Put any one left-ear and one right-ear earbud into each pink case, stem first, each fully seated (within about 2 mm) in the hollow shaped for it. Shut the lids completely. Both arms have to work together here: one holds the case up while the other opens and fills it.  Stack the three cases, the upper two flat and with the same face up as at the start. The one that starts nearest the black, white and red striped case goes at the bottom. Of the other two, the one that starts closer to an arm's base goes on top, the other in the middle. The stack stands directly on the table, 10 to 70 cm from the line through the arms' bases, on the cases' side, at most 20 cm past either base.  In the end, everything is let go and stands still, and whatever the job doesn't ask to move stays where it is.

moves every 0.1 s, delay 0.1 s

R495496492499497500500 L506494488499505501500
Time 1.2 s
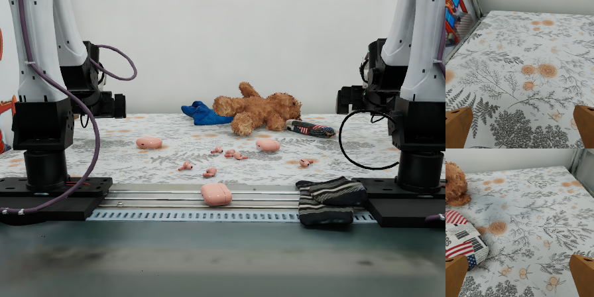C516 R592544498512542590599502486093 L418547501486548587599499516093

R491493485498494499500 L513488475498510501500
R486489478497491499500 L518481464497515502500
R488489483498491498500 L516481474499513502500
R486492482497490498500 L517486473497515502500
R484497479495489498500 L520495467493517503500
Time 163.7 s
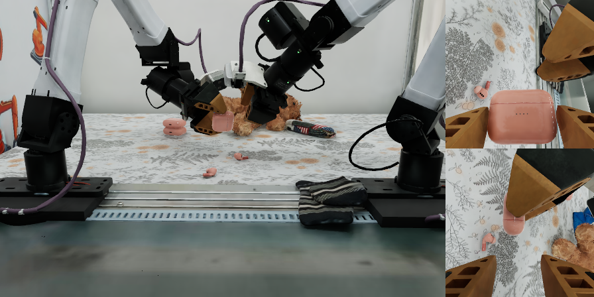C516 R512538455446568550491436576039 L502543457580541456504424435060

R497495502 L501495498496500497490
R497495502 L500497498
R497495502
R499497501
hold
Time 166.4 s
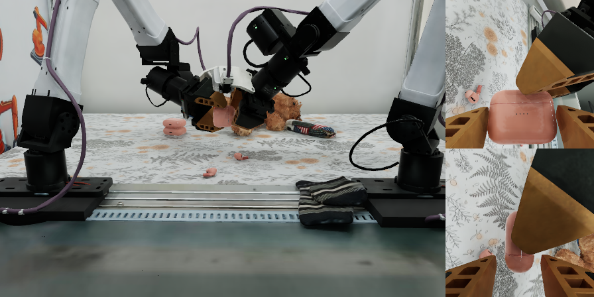C516 R505540457444566550492436576039 L502541457581537455501422438060

hold
hold
R501502499
R501503499
R501503498
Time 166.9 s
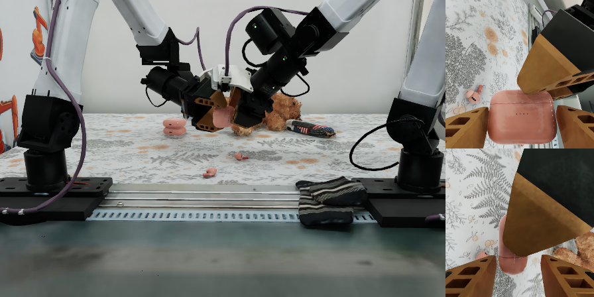C516 R505540457445565552495435576039 L502541457581538455502422437060

R502503499
R502503499
R503503499
R505503500
R505503500
R505503500
R504503499
R504503499
R504503499
R504503499
R503503499
R503501499
R502499500
R501498501
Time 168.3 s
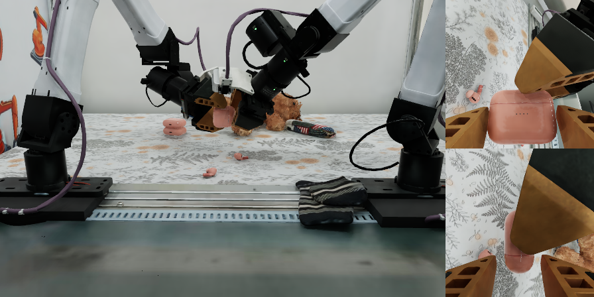C516 R506541457445566551494436576039 L502541457581538455502422437060

R501498501
R501498500
R500498500
hold
hold
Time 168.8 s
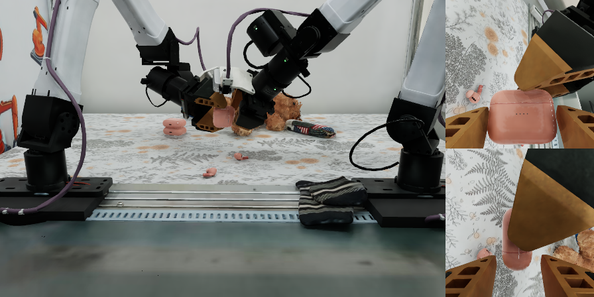C516 R506540457445566552494435576039 L502541457581538455502422437060

hold
hold
R500500499499501500493
R500500500499501500493
R500500500500501500486
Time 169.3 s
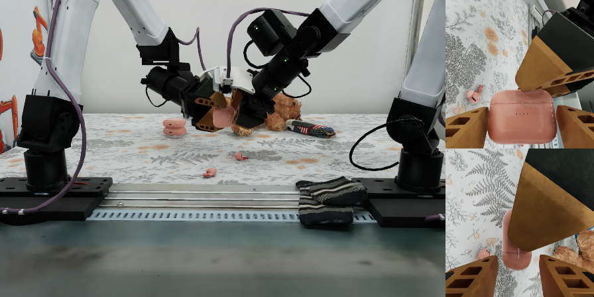C516 R506540457445566551494435576030 L502541457581538455502422437060

R500500500500501499486
R500500500500501499486
R500500500500501499492
R500500500500500500495
hold
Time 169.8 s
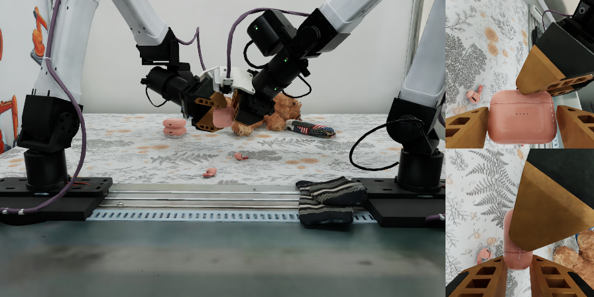C516 R506540457445566551494435576018 L502541457581538455502422437060

hold
R499500498499505505506 L500501499500496498490
R500500498499511509500 L499501499500493495490
R500500499499514512500 L499500499501491493490
R500496503502515513500 L499496503503491494490
R501492507503516513500 L500493507505491494490
R502490509503517513500 L500491509505491494490
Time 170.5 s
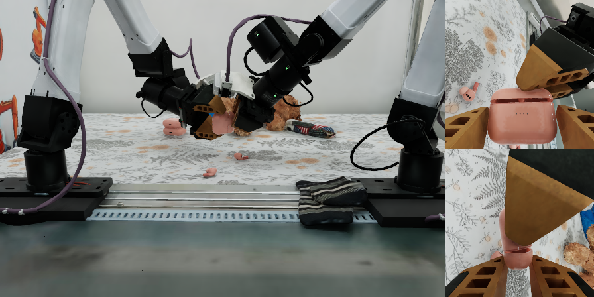C516 R506543454445564554506439579018 L501544454587530460501419441060

R501490508503517514500 L500491508505491493490
R501490508504517514500 L500491508505491493490
R501490509504517514500 L501491508505491494490
R501490510504517514500 L501491509505490494490
R501490510504517515500 L501491509505490494490
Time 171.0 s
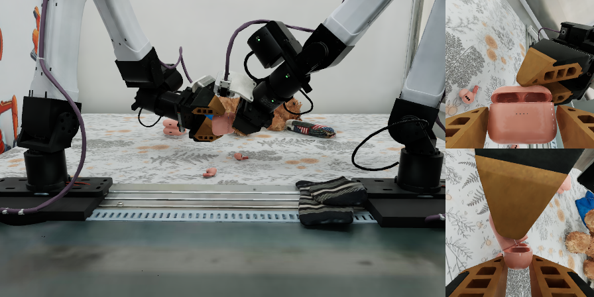C516 R507543453447560560523441578018 L501544453592524468500419441060

R501491510504518515500 L501491508505490493490
R501491510504518515500 L502491508505490493490
R501490510504518515500 L502491509505490493490
R502490511504521517500 L502490509505488492490
R502492510504524519500 L502491509505487490490
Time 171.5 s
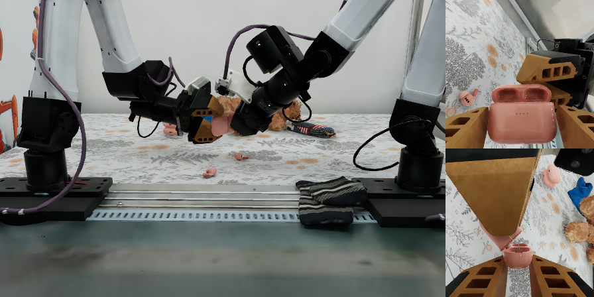C516 R507543453450554568540445573017 L501544453596517477500419441060

R502493509503520516500 L503493508505489492490
R503491510504515513500 L503491510505492494490
R503488511505511510520 L504488511506493496490
R503490509505508507520 L503491508505495498490
R502494506503506505512 L502494505504496499490
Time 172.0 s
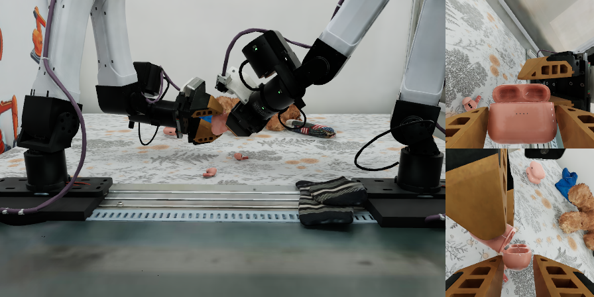C516 R507542455455547575556449566036 L501544454598512485500420440060

R502498504502504503500 L502494504504497499490
R502501502501502502500 L502494503504498499490
R501503500 L502494502503499498490
R500504499 L502495500503500499490
R500503499 L501496499
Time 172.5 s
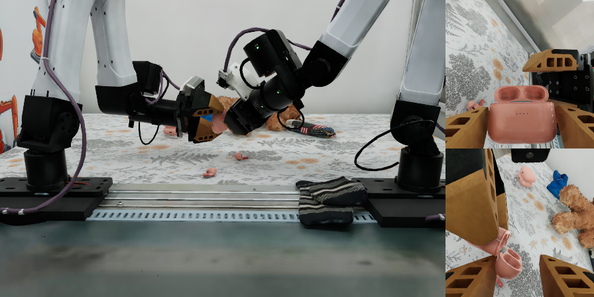C516 R507541456456544578560450562037 L501543456599512488502421439060

R500502499 L501498499
R500502499 L500498499
R500502499 L500498499
L500498499
L500498499
hold
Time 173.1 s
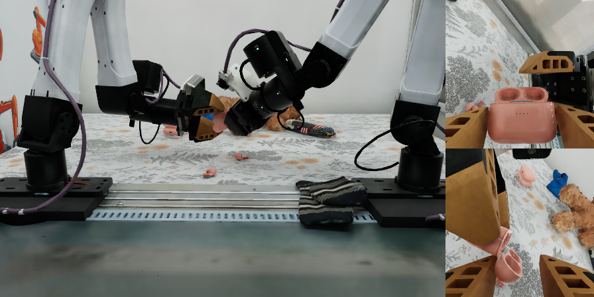C516 R507541456456544578560450562037 L501542456599511488501422438060

hold
hold
hold
hold
hold
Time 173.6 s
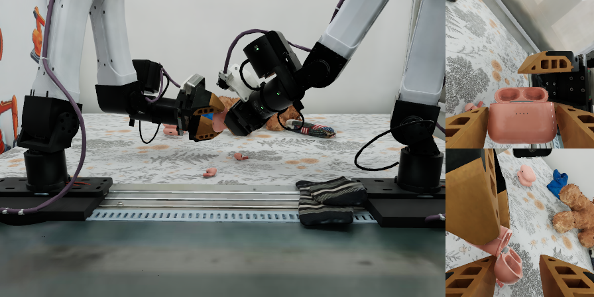C516 R507541456456544578560450562037 L501542456599512488502422438060

hold
R503500496
R506500493
R514499484
R521495479
R523494481496501496500 L500494511501499501490
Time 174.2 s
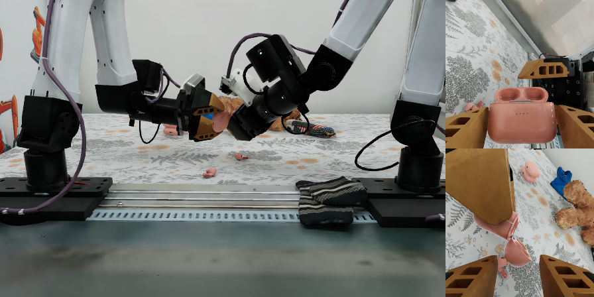C516 R510543451454545576557449565037 L501543456599512487502422438060

R523496488492502490500 L501488522503499502490
R519502495487502484500 L501483531504498502490
R513504497484500481500 L502481537505498502490
R507504499482498480500 L499485535503498503490
R508506501482497480500 L499488531501499504490
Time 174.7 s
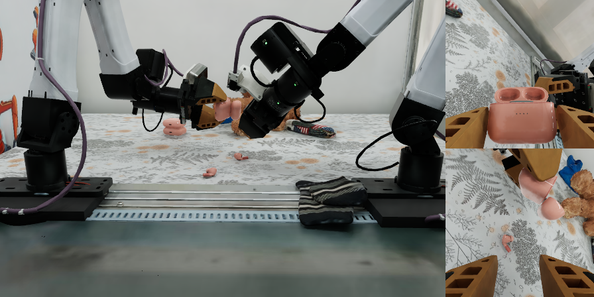C516 R514542448460560569549450572037 L502537464598514489504425434060

R508509501481497478500 L500487530502499504490
R508511500481495477500 L501485530503499504490
R506510500481494477500 L502483531504499505490
R505508501481494478500 L502482532504498505490
R504507502481493477500 L504482532505498506490
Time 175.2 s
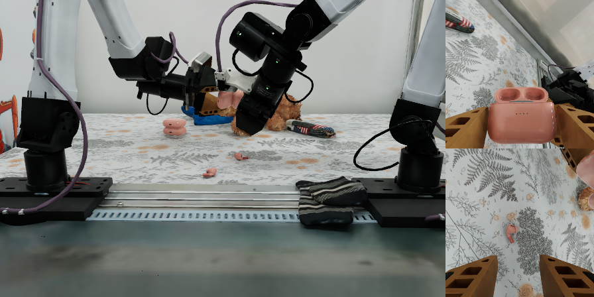C516 R512545451476582552534458584037 L505530476597520490508429430060

R504507502481493477500 L505484530505498506490
R505507502481493477500 L506484531506497507490
R507507502480493477500 L507486531506497507490
R508508502480493477500 L508488532506497508490
R508507502480493476500 L510491532505497508490
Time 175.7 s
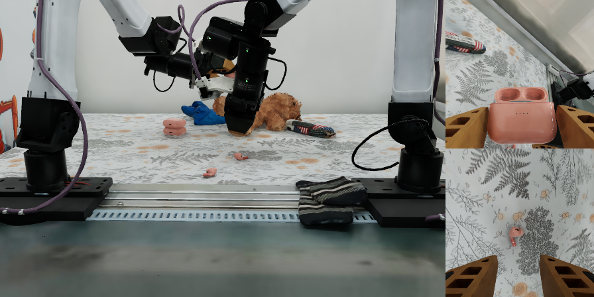C516 R508548455491593535521467592037 L507521485596526495513438422060

R509508501480493476500 L511496531505497509490
R511506500481494478500 L512502527503497509490
R515504497484495481500 L510506522501498508490
R517502496484495481500 L508506520501498507490
R516501496485496482500 L507506519500498506490
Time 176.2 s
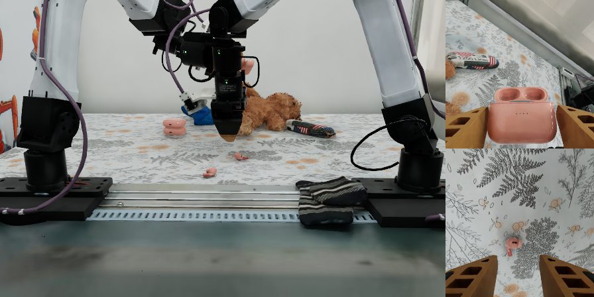C516 R505553458508597521510479597037 L511515494594533501519447418060

R514501497486496484500 L507505518500498505490
R517501495487497485500 L507505517500499504490
R519498493489498487500 L505507513499499504490
R517498495488498487500 L504509511499500503490
R516499496487498486500 L503510509
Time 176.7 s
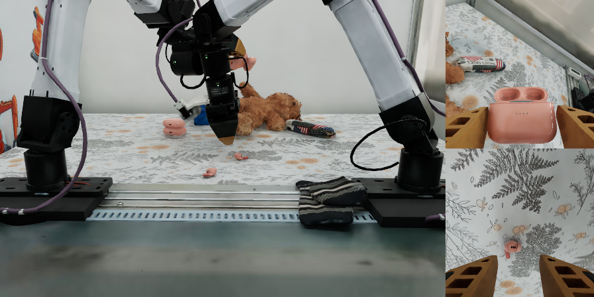C516 R504555459518597513505486599037 L512514497593537503523450417060

R514502497486497484500 L504510508
R517502495486497483500 L504509508
R520499492487498486500 L504508509
R522494491490499488500 L503507507
R521491491491500491500 L501504504
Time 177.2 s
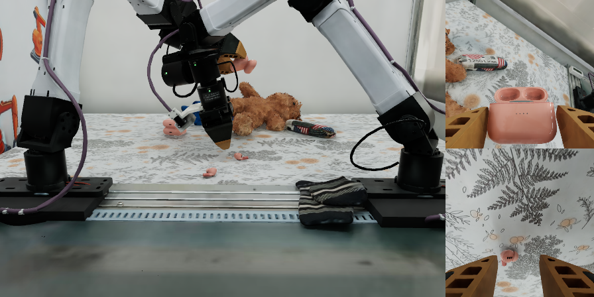C516 R503558460527596507501492600037 L513516499592538502523449417060

R519491493492500492500
R517492494493500493500 L500498501
R517492494493500493500
R516494493494500493500
R514496492494500494500
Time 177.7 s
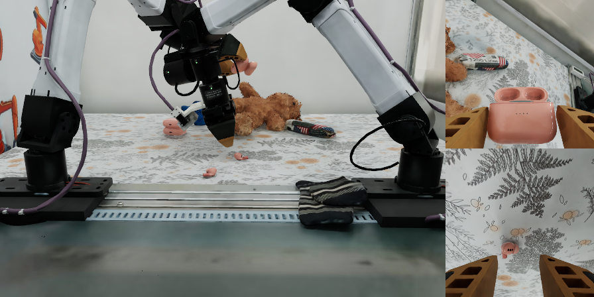C516 R505556461528596505501495600037 L513516499592539502523449417060

R512498491495499494500
R508499493496500496500
R505498496498500497500
R502499499
hold
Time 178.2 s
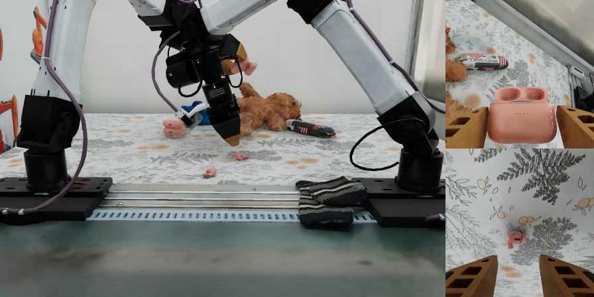C516 R508556458533594500501499600037 L513516499592539502523449417060

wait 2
R501507500
R502512500
R502517499
R502520499
R501519500
R499516501
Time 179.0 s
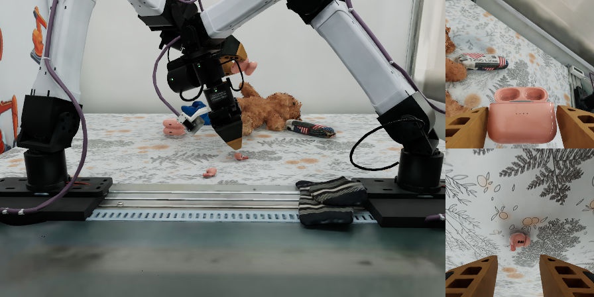C516 R509559458535594499500501600037 L513516499592539502523449417060

R499515502
R499516502
R500517501
R500517501
R499513502
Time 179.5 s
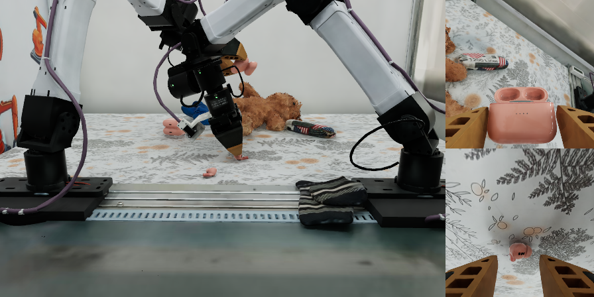C516 R509562457535594499500500600037 L513516499592539502523449417060

R499510502
R499508502
R499508501
R500508501
R500506501
